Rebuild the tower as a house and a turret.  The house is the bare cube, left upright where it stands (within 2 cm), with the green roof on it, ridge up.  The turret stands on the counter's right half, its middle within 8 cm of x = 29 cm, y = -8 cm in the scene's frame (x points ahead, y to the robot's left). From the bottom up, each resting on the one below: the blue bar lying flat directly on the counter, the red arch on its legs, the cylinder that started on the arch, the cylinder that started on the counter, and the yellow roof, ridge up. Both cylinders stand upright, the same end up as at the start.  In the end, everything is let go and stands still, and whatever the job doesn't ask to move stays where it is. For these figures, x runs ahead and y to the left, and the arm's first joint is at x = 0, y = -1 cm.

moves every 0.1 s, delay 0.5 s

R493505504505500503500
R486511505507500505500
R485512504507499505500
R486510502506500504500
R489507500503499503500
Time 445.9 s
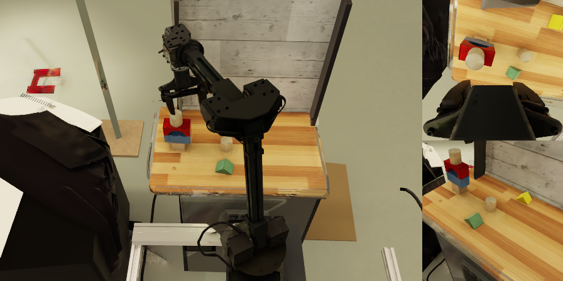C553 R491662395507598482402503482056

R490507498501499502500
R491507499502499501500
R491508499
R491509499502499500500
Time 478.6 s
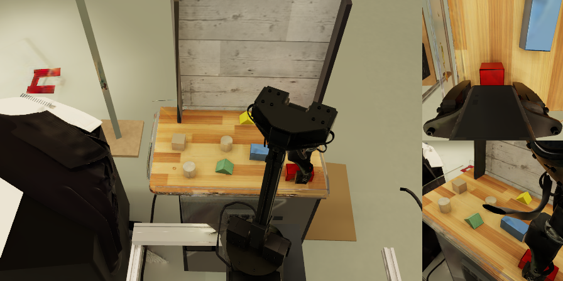C553 R552695378501600499492499400055

R500479503501500500472
R492467507501499500490
R485460514501498499490
R489472512502497499490
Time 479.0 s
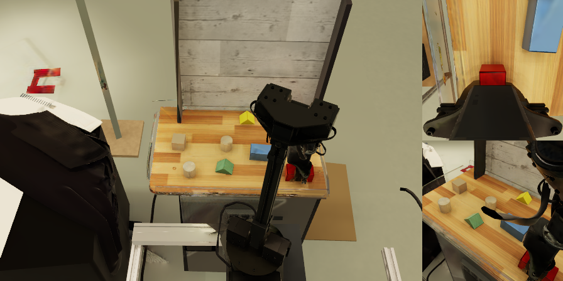C553 R552697378501600499493499400029

R493487507502497499490
R497496502
R498497502
R498497501
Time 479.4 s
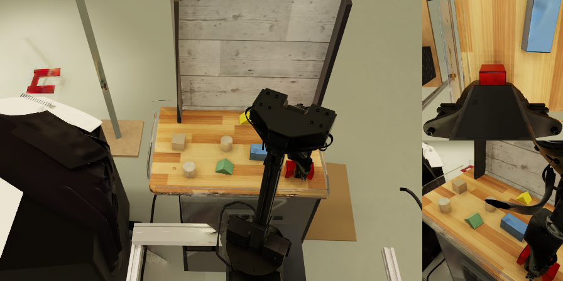C553 R551691378499600496490496401029

R498497501
R498498502
R499499501
hold
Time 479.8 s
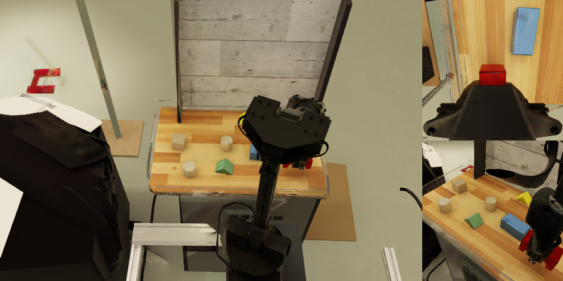C553 R550686380500600498492498400029

hold
hold
R488498508499502500490
R477496516498503500490
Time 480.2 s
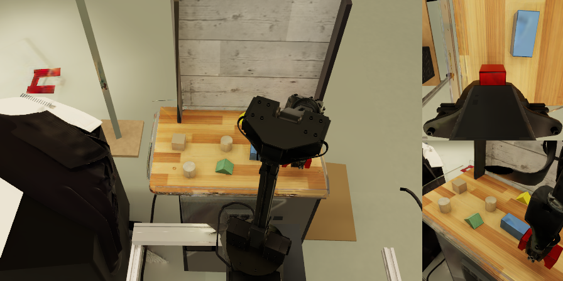C553 R549686380500600498493498400029

R469497521499501500490
R470499520499500500490
R479501513
R485507510499499500490
R487510510499501500490
R488511510500501499490
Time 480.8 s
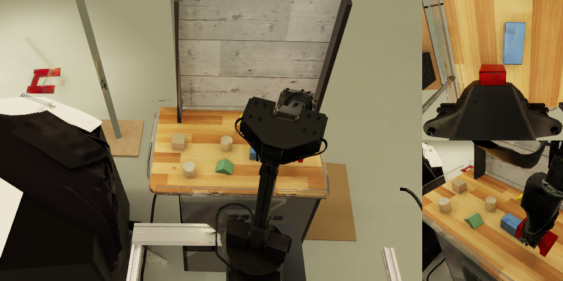C553 R544684384500600498487498401029

R492509506
R497509502
R499511501
R499512499
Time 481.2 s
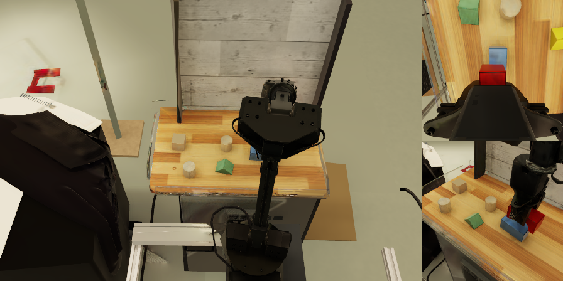C553 R536683390500600498486499401029

R499513498
R500513497498501501490
R500513497
R500511498
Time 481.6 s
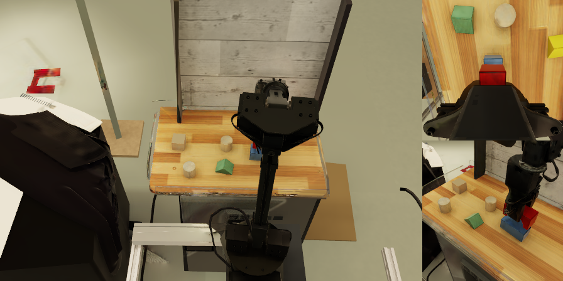C553 R534685392501600499485499401029

R500508498
R500506498
R500505498
R500505499
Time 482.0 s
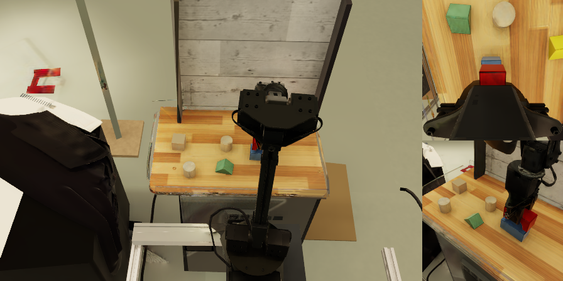C553 R534688393501600499485499401029

R500503499
R500503499
hold
hold
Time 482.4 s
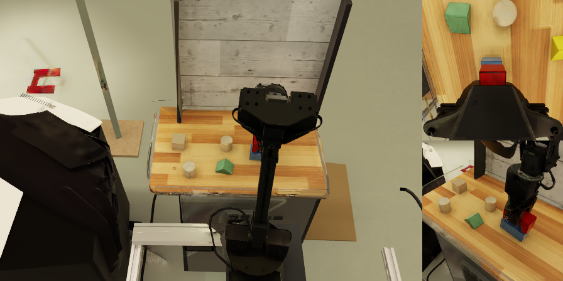C553 R534689392501600499485499401029

hold
R500500500500500500528
R500499500500500500528
R499486500500500500524
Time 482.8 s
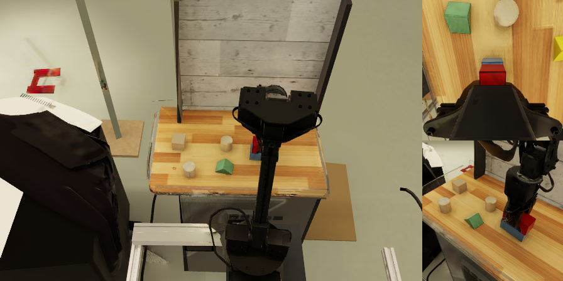C553 R534690392501600498485498401029

R498473501501500500505
R488474497500505500500
R477477495502510500500
R466487492501510500500
R462494491502510500500
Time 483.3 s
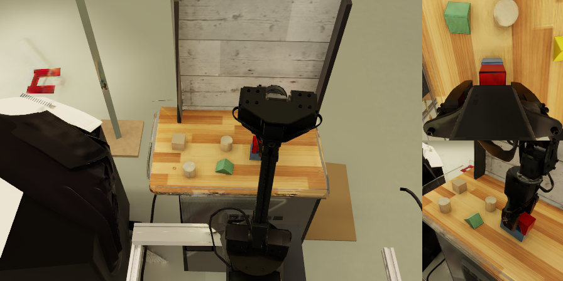C553 R534690392501600498485498401053

R463497491502508500500
R464501491500508500500
R463505491500509500500
R463507490500508499500
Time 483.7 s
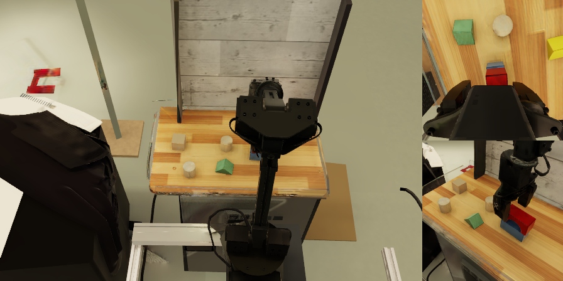C553 R529683391500600498473498404055

R463508489500509500500
R465507490500508500500
R470506491500506499500
R479504493500503499500
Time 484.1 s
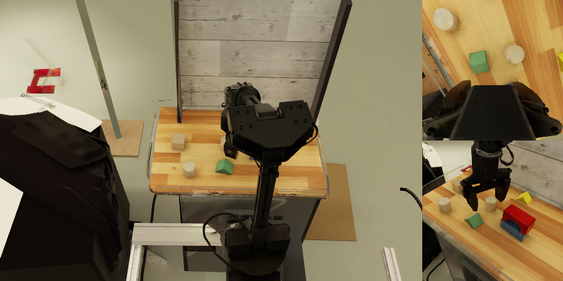C553 R516684387500600497456497410055

R483504495500502500500
R484503497501503500500
R485503497501503500500
R487502498
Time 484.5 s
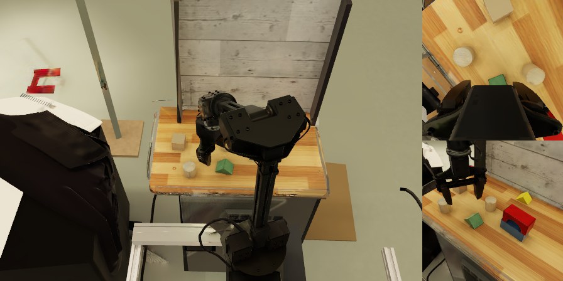C553 R503686384499600498441498419055

R489501499500501500500
R490501499501502500500
R490500500501502500500
R490500500501501500500
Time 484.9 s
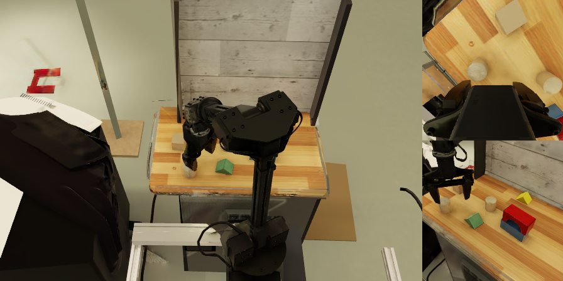C553 R497688382499600498436498423055

R491500500501501500500
R494499500
R497499501
R498498502
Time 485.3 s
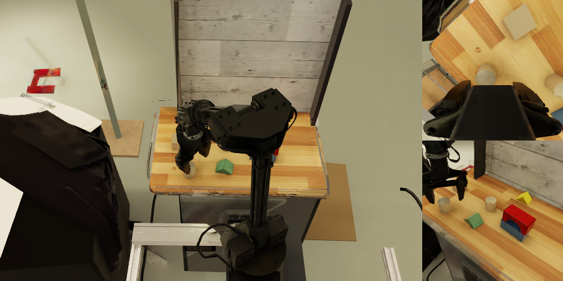C553 R493689380499600498433498426055

R498498502
R498498502
R498498502
R498498501
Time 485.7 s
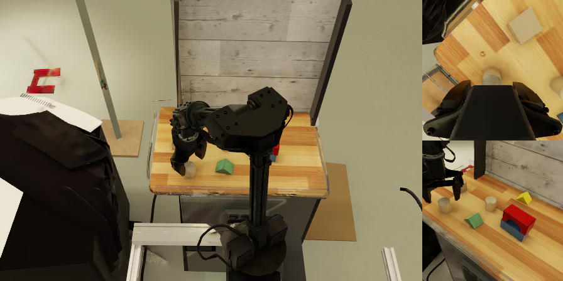C553 R491690380499600497431498427055

hold
hold
hold
hold
R501510498
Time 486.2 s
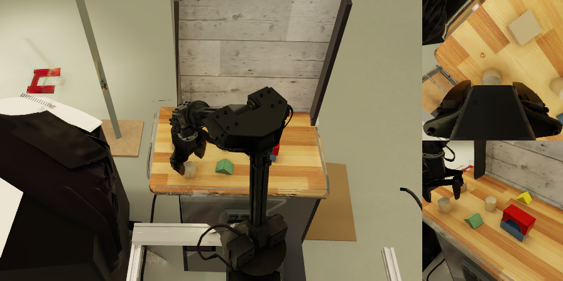C553 R491690380499600498432498427055

R502520495499500499500
R503523494
R503522494497500499500
R502514496498500499460
R502508496498500499460
R502504497499500500460
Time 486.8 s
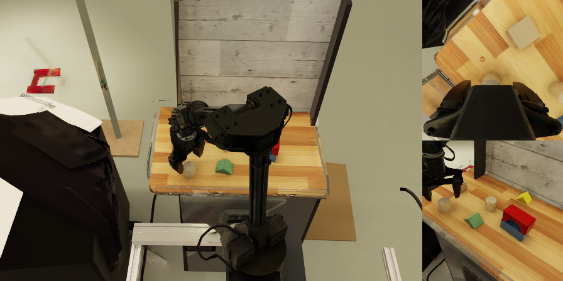C553 R490691381498600500432499427055

R502503498499500500474
R500491499500500500474
R498479501501500501474
R509466505
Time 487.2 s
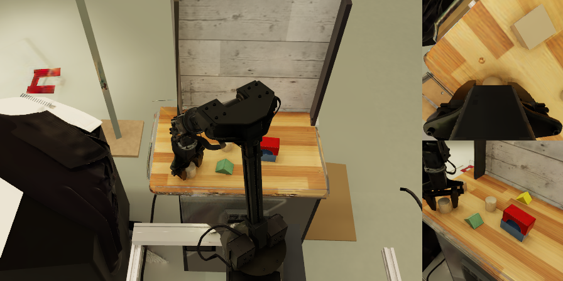C553 R491697380499600498431498427035

R518457509502502501490
R515470508502503501490
R508487506502502501490
R505498501
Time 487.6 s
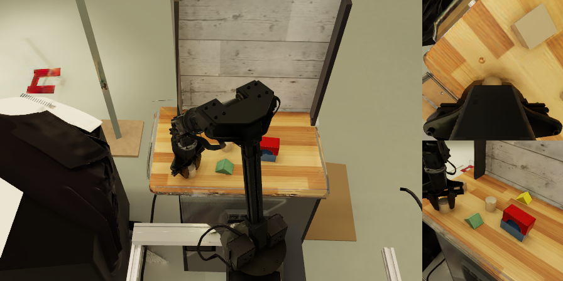C553 R491697380500600497431498427027

R504498500
R504498500
R503498500
R502499500
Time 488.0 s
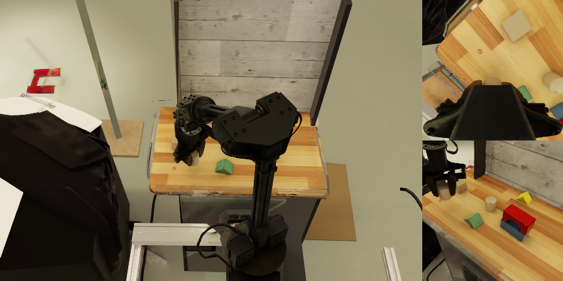C553 R493686381498600498431497428027

hold
hold
hold
hold
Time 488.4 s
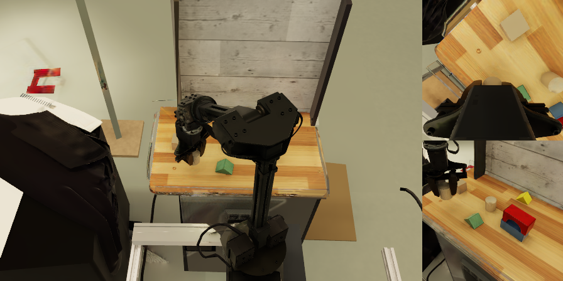C553 R493685381498600498431497427027

R515497502499498499490
R529493504499495499490
R523494505
R524494507501500500490
R529493508500497500490
R536489511501497500490
R525493508
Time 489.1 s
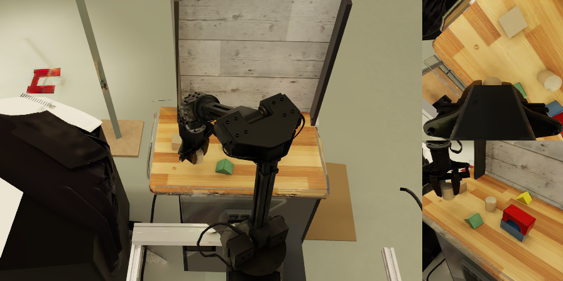C553 R497684382499600498435497424027

R525494509501500500490
R530496509499496500490
R532497508498498500490
R533497509499499500490
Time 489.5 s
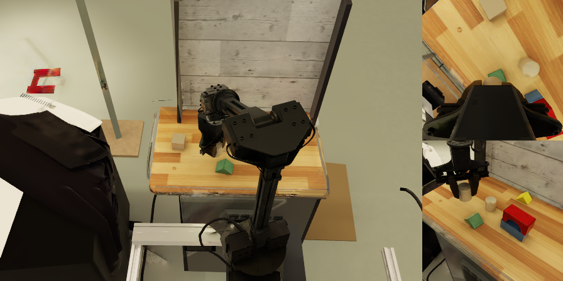C553 R507682384499600497440497420027

R532498509500498500490
R524500506
R520504505499500500490
R517506506499498500490
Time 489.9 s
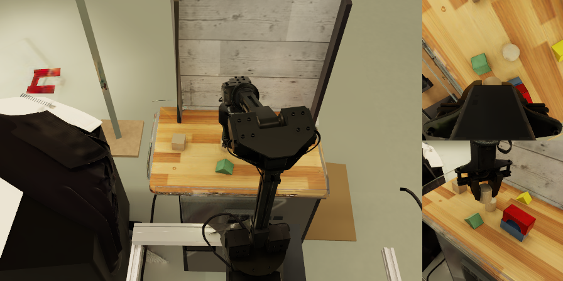C553 R517679387499600498445498417028

R517507507500499500490
R512506505
R507508502
R503509502
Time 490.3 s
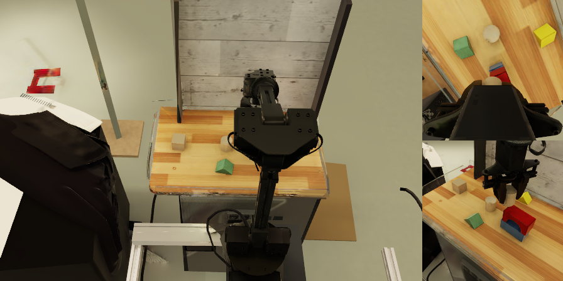C553 R528677390500600499448499415028

R501511501
R500511501500499500490
R500512499
R500512499
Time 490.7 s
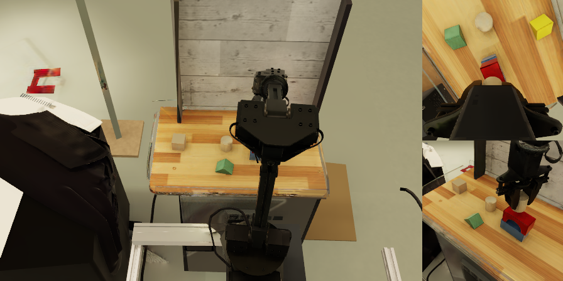C553 R533678391500600498450498413028

R500509500
R500506500
R500504501
R500504500
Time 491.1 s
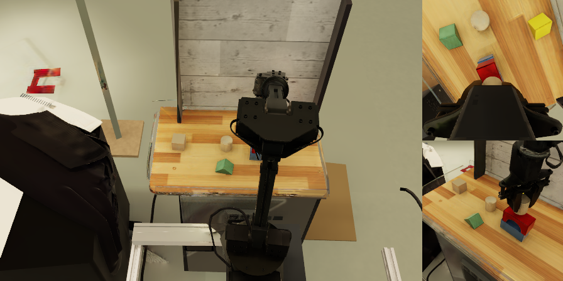C553 R533680392500600499450499413028

R500504500
R500504501
R500503500
R499502500
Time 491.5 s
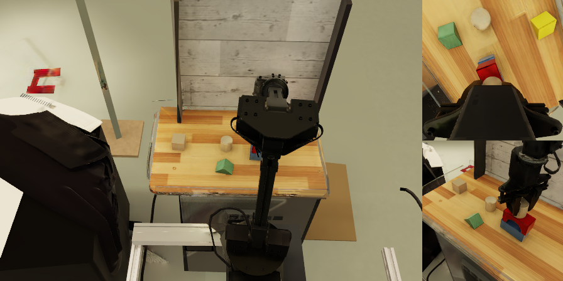C553 R533682392500600499451499413028

hold
hold
R500500500499500500530
R499499500499500500530
R499485501500501500525
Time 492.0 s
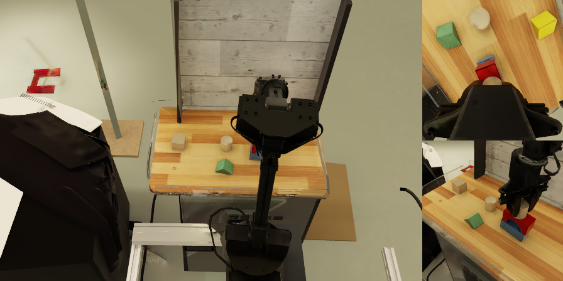C553 R534683392500600499451499413028

R499472502501501500506
R490472505502504500500
R482476507503508500500
R473491508501512500500
R466502512501515500500
R465511512500514500500
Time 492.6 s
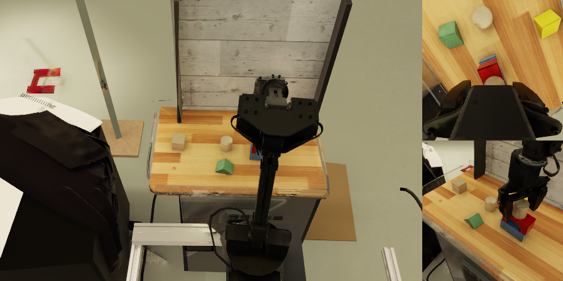C553 R533682391500600496451496413055

R467515510500513500500
R479510505500507500500
R483509505501506500500
R484511506501510500500
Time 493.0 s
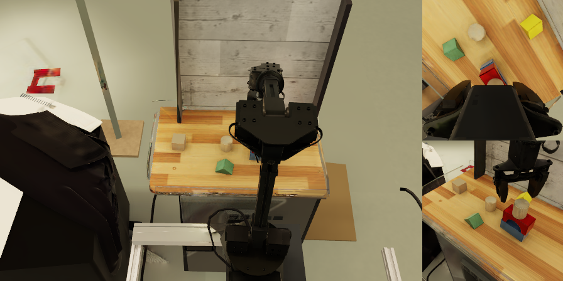C553 R529676393499600498434498425055

R483512505500508500500
R486507504500504500500
R490506503500504500500
R492507502501504500500
